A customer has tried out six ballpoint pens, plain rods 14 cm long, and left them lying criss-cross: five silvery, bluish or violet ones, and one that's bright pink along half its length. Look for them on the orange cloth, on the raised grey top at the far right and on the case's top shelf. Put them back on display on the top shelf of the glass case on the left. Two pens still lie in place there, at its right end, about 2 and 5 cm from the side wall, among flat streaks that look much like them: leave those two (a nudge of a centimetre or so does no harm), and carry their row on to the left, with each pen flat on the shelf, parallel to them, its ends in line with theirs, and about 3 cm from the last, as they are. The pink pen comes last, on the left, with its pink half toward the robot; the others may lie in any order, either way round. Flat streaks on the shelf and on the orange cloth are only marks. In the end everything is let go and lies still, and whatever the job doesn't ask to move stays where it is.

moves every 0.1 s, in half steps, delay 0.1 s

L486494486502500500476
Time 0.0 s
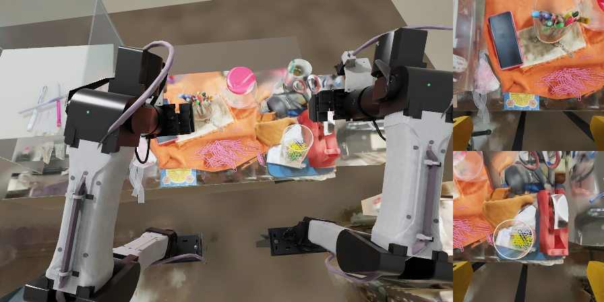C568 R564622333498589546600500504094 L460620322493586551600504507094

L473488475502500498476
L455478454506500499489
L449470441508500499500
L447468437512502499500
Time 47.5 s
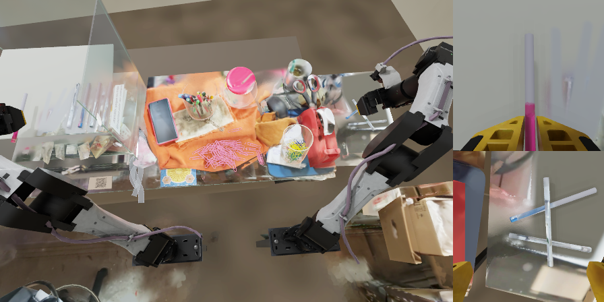C568 R619666362493597524597500526094 L366628328494579561600500509008

R512524516500492498500 L486456502518506514492
R512526516500492498500 L486458502517506512492
R510522513500494498500 L488460503515506512492
R507520511498494498500 L488460503515504512492
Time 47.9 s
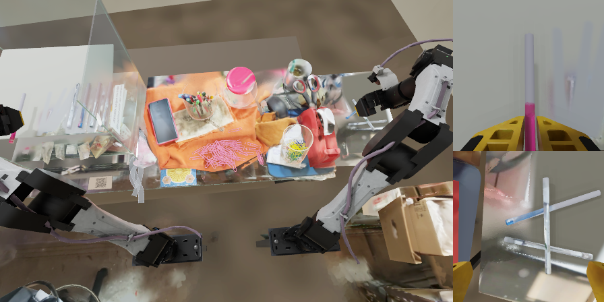C568 R620670363492597523596501528094 L365628328495579562600500507008

R507518511498494498500 L488460503517504512492
R507520511498494498500 L488458503517504512492
R505520511498494500500 L488460503517504512492
R503520510498494498500 L487460505517506512492
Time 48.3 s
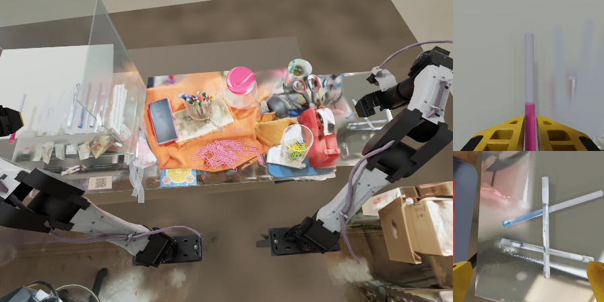C568 R620671364492597522596501529094 L365628328496578562600500507008

R499520512498494498500 L487462505515506510492
R499516510498494498500 L487462505515504512492
R497516508498494500500 L487460505515504512492
R497516508498494500500 L488458503516502514492
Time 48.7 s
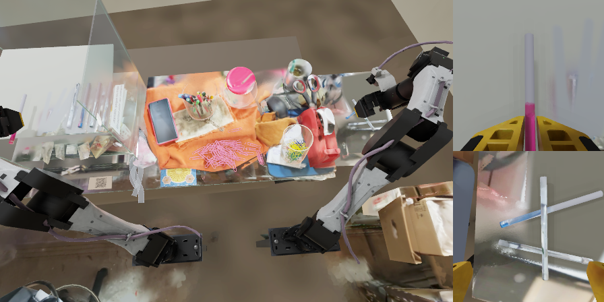C568 R621672364493597522596501529094 L364629328497578563600499505008

R497514510498494500500 L492462503513502512492
R497514510498494500500 L500472500509502507492
R497512510498494500500 L506476501505502505492
R495508505 L504480498
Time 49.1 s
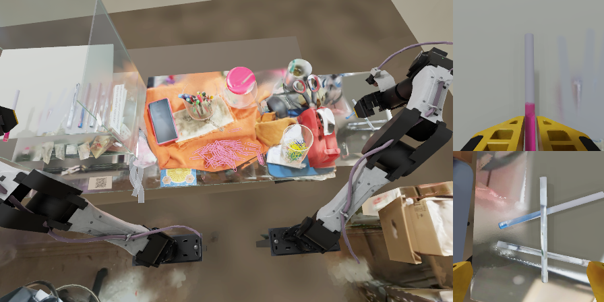C568 R621673365492597522596501530094 L362626329495575567600503504008

R498502504 L502482496
L502490496
L502494496
L502496498
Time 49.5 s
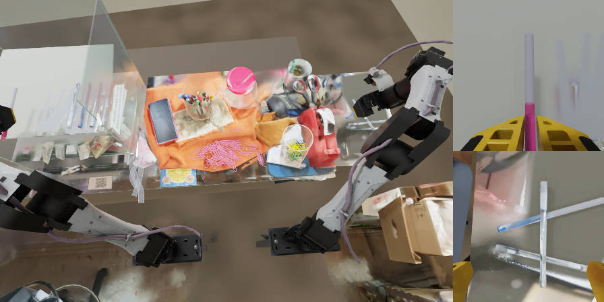C568 R621674366493597522595500531094 L363625329494573568600504504008

L502496498
L502496498
L502496498
hold
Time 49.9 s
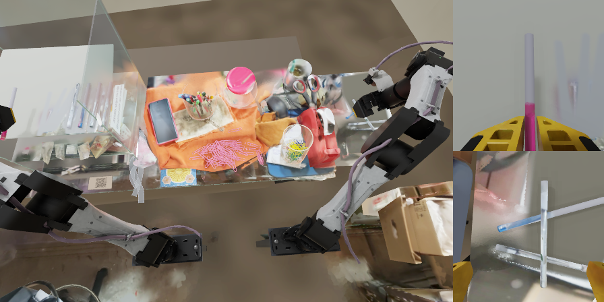C568 R621674365492597521595500532094 L363624329494573568600504504008

hold
hold
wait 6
R505516507500500500460 L498510514496500503492
R512532516502500500460 L498516530493498507492
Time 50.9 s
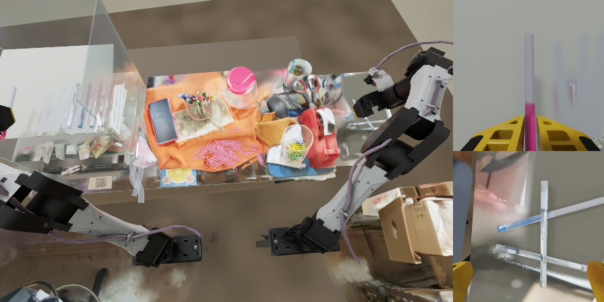C568 R621674366492597521595501532073 L363624328494573568600505504008

R514548516500500500460 L495524542489498511492
R518554520502500500468 L504532553485498508492
R512536514502500498481 L501528538489498505492
R509530509502498498495 L492534535489496505492
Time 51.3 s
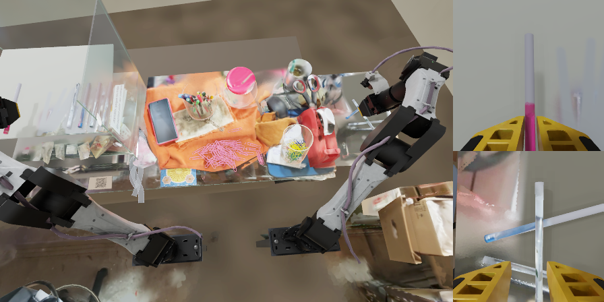C568 R622682368492598520595502532024 L364624335489576564599512503008

R507528505 L488542531489496505492
R504530500 L492544529490496503492
R499538494 L497548526490498499492
R497542492 L498538520492498499492
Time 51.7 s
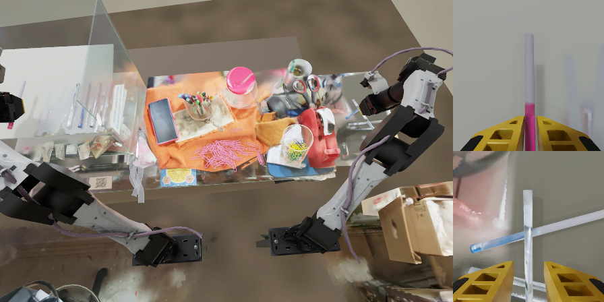C568 R624683370494597523595498532024 L362627338486577562599516504008

R497540492 L500532518494498501492
R497538490 L502532518
R497534490 L504530515
R497530490 L506518513
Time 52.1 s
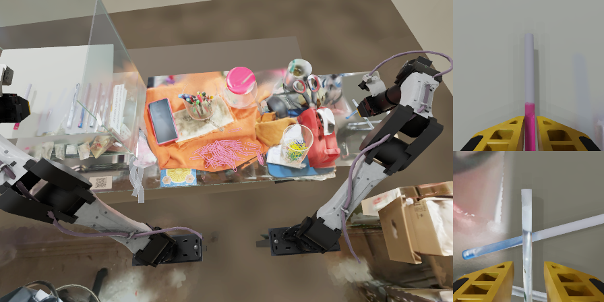C568 R624686370494597523595499532024 L361633340485579560599516504008

R497526490 L507512509
R497524490 L509510509
R497522490 L509508509
R497522490 L507506509
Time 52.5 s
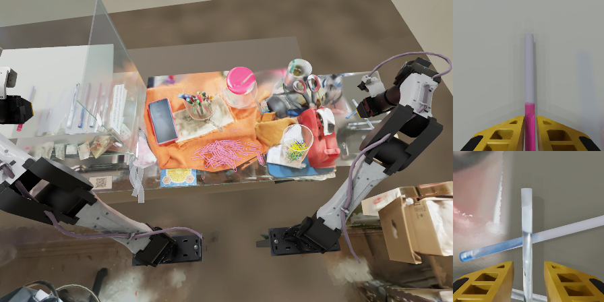C568 R624688370493597523595499532024 L361635340485579559599516504008

R497516492 L507504511
R500508496 L507504511
R502502496 L507504511
L507504511
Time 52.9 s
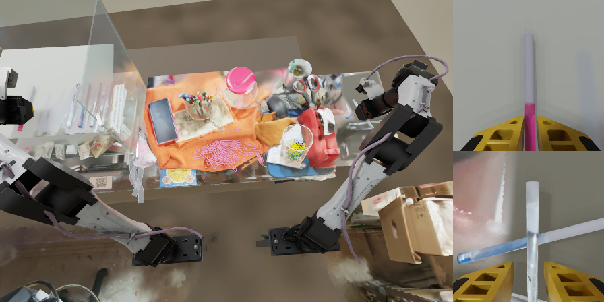C568 R623690369492597521595500533024 L362635340484579559599516504008

L505502507
hold
hold
hold
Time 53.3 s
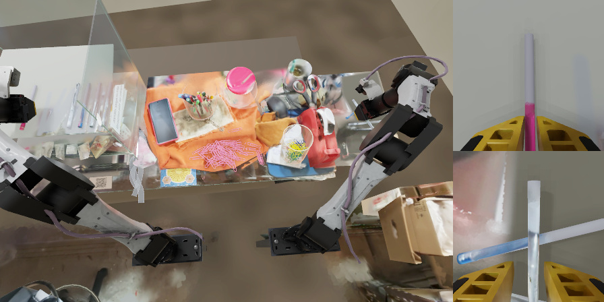C568 R623690369492597521594500533024 L362635341485579559599516504008

R500500500500502500477 L500500500498500500514
R500498500500500500477 L500500500498500500505
R500498500500500500493
R500498500500502500493
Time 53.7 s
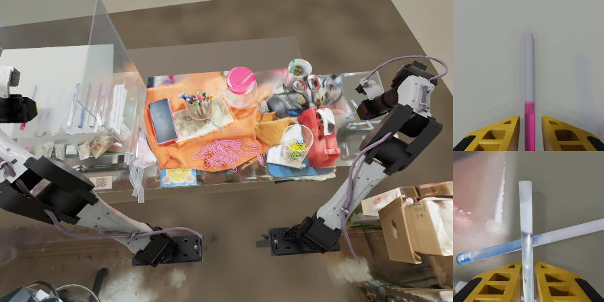C568 R623690369492597521594500533008 L362635341484579559599516504013

R500498500500500500493
hold
hold
R500478502504500498493 L498484504503500504500
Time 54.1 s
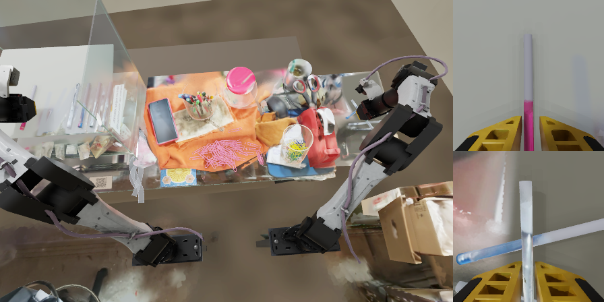C568 R623690369492597521594500533008 L362634341484579559598517504013

R500456500506500497493 L498466502507500509500
R500436502511500493493 L500448502510500513500
R500416502513500492493 L500432500512500516500
R500400502517502490493 L502420496514500518500
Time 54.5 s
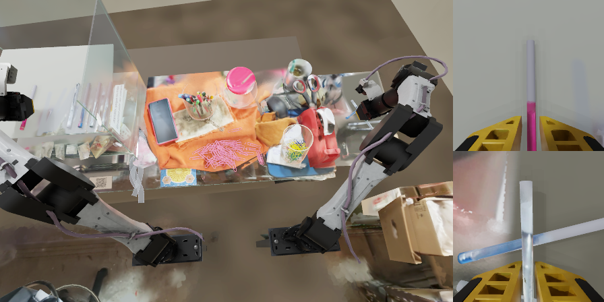C568 R623690369492597521594500533008 L362631341482578560598519505013

R498392504519504490493 L509416493516500518500
R480388500520512500493 L527432475511500507500
R462388495523520511493 L541442463510500501500
R460404495520520515493 L539460464506500497500
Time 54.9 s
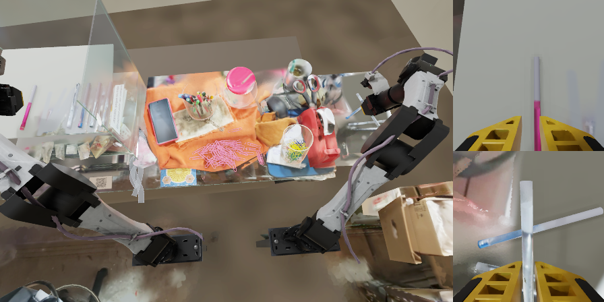C568 R621678368495596528596497529008 L365619339476572565596527506013

R450404496520520519493 L541478463505500491500
R440406495519522523493 L541494463502500486500
R432408492517520524493 L541502459500498484500
R422404495519520524493 L546496449502498486500
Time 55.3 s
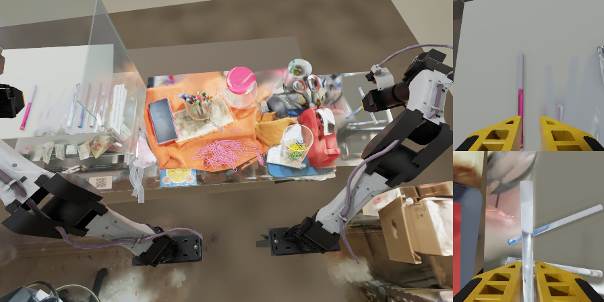C568 R616670366490594534598503520008 L371616335478572566597524505013

R414402498519520526493 L555490442502498486500
R432422500516514520493 L542490455503498488500
R432426500516512520493 L544492457503498488513
R426432493513514522493 L550502452502498484513
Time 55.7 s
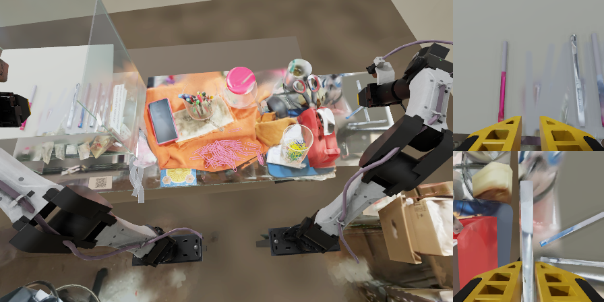C568 R607661365484590540599512512008 L379613328481572566598520506016

R414430494513514526493 L559506443500498482506
R408422497515514526493 L564498441502498484500
R406426497517514526493 L567498444504498486500
R406434495515514528493 L569502446504498486500
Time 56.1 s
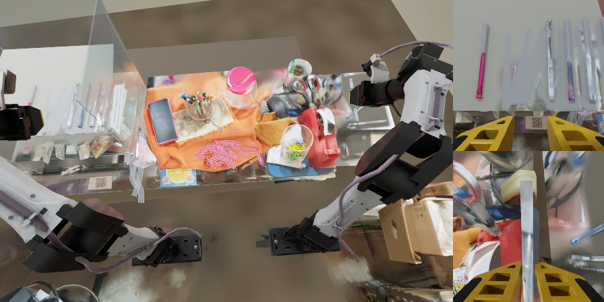C568 R595655363476587544597525505008 L390612318485574565599513507025

R404440492513514530493 L569506450502496484500
R404444492511512529493 L568506452502496484500
R402450492511512529493 L570510456504496482500
R402452492511510529493 L572512458504496482500
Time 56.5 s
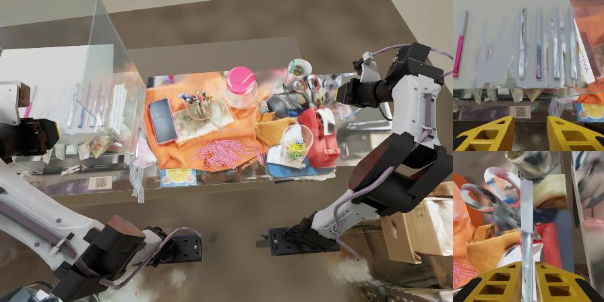C568 R582651362468582548593537499008 L402611310488575566599509508025

R401454488508510531493 L575512465504496482500
R401456486506508531493 L576512471506496483500
R401458484506508533493 L581514480507500479500
R403460482506508533493 L586516488507502477500
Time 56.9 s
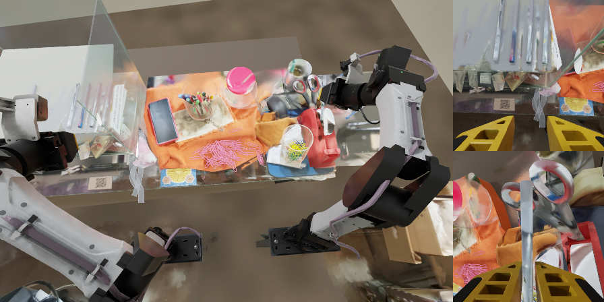C568 R570649361460577550588547497008 L413611304490574567599505511025

R404460480504508533493 L589518497507504475500
R404462478502506532493 L589520499505506474500
R404462476502506532493 L586520502505506472500
R406464475502506532493 L586522506506508470500
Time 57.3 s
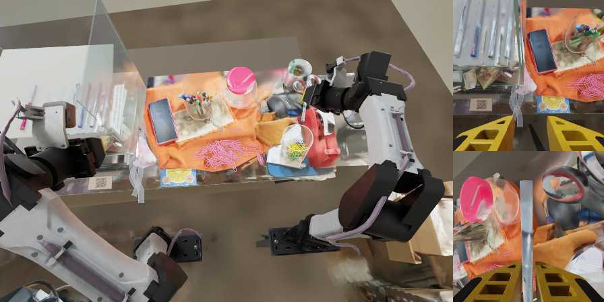C568 R557648359452571552581559495008 L427612302498571570600497507025

R407464471500504532493 L583526510504508468500
R409464469500504534493 L583528514502510466500
R409466469498502534493 L580532518499510462500
R409468467496502534493 L580536522497510459500
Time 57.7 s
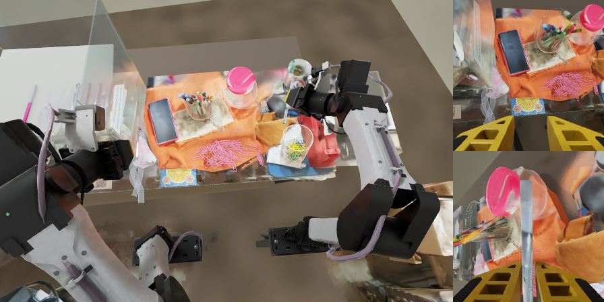C568 R542646355443562553570571494008 L443615304514568572599484497025

R410468465496502534493 L579540526493510459500
R412468463496502534493 L579542526489512458500
R414468459494502534493 L579542526487510458500
R416470460494500535493 L577544526485510458500
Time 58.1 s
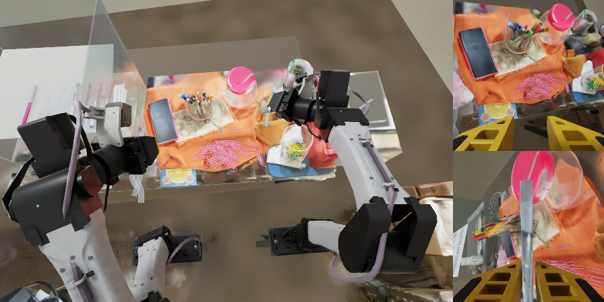C568 R530645352435554553561579493008 L454619308529565570595470488025

R420470458492500535493 L578544524485510460500
R422472458490500533493 L578544524482510462500
R428472459490500531493 L574544521482508466500
R434472462492500529493 L568544520480508467500
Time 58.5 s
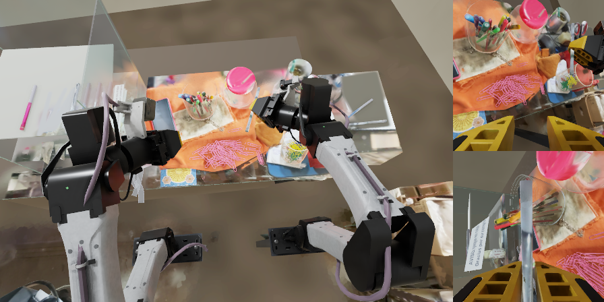C568 R517643347427545551548587493008 L467624314545560565587455481025

R444474465493502527493 L560544517479506471500
R453478470491504523493 L553542514481506476500
R470480478494504517493 L537538509482504482500
R476478481496504514493 L531536508484502484500
